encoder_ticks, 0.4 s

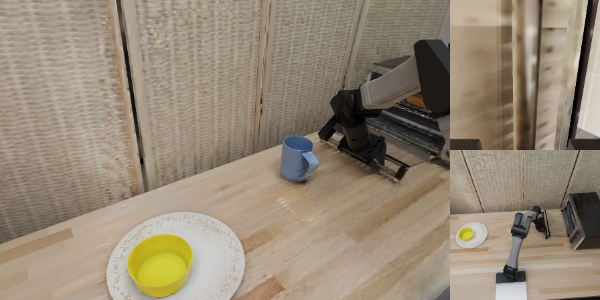R joints -25 129 90 -33 32 -32, 352 -287 23, 1 -59 -80, 2 -80 59, 23. Camera -2 468 497, 71 -48 -52, -55 -84 2
1763,3520,3068,1676,2417,1688,23

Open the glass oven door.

1768,3510,3044,1682,2433,1706,23
